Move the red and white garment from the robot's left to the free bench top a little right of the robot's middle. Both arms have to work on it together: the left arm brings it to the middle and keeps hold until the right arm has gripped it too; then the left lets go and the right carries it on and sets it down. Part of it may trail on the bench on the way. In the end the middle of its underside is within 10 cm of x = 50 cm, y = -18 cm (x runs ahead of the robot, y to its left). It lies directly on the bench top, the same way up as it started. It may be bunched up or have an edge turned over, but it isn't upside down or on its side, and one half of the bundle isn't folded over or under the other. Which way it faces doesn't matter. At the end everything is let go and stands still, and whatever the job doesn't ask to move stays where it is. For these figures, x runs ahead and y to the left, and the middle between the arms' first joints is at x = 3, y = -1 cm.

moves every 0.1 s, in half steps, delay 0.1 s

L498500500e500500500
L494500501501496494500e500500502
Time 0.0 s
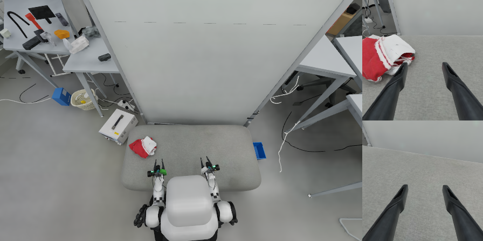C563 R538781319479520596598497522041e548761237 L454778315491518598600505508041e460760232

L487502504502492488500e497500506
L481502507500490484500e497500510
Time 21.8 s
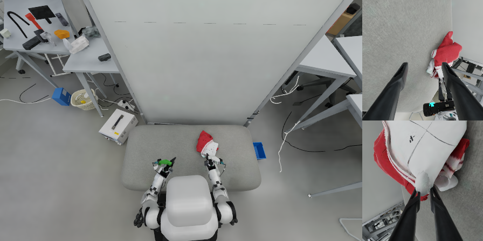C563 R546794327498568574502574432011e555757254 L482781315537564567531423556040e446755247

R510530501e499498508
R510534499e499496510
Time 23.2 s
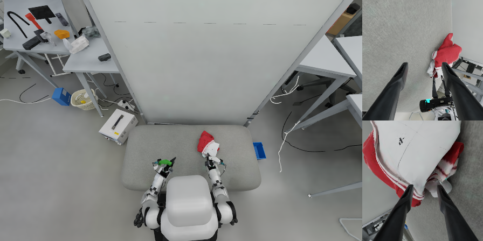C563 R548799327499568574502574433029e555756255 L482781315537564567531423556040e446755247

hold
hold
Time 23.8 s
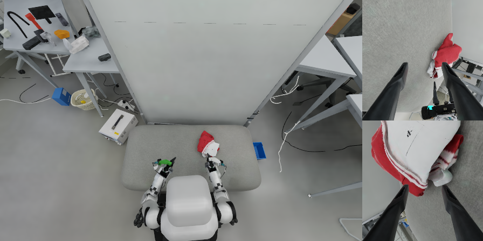C563 R547791322498567574503574433040e557758248 L482781315537564567531423556040e446755247

R508472475
R507492493e513498494
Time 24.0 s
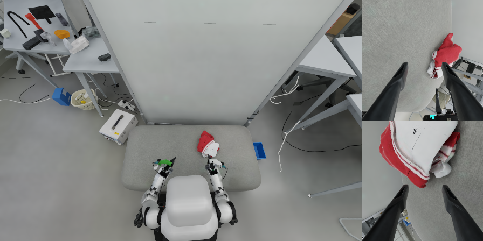C563 R547787319498567574503574433040e558758245 L482781315537564567531423556040e446755247

R506500499e512496502
hold
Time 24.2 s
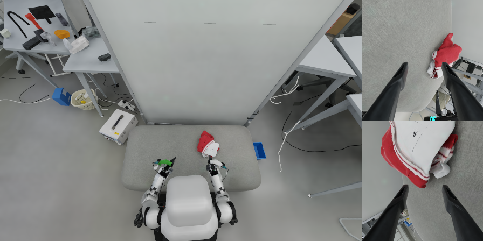C563 R548788319499567574502574433040e559758245 L482781315537564567531423556040e446755247

hold
hold
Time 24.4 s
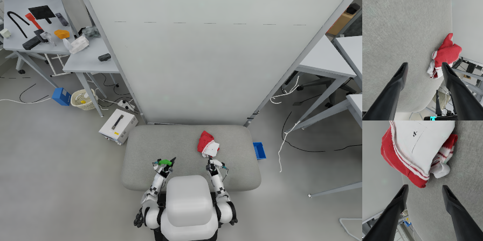C563 R548788319499567574502574433040e560758245 L482781315537564567531423556040e446755247

hold
hold
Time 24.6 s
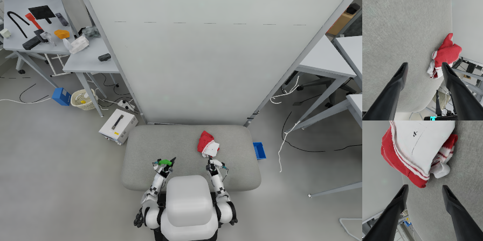C563 R548788319499567574502574433040e560758245 L482781315537564567531423556040e446755247

hold
hold
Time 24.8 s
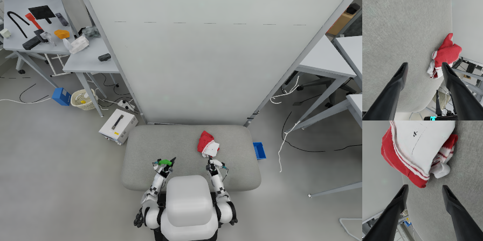C563 R548788319499567574502574433040e560758245 L482781315537564567531423556040e446755247

hold
hold
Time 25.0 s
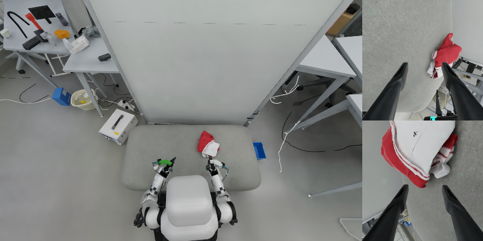C563 R548787319499567574502574433040e560758245 L482781315537564567531423556040e446755247

hold
hold
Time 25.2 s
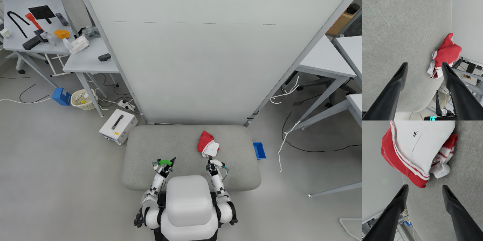C563 R548787319499567574502574433040e560758245 L482781315537564567531423556040e446755247

hold
hold
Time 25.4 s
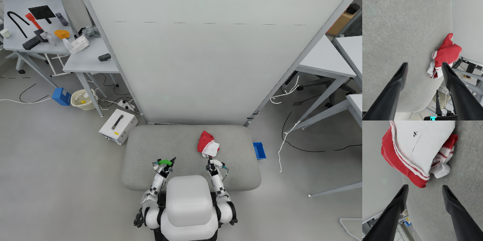C563 R548787319499567574502574433040e560758245 L482781315537564567531423556040e446755247

done
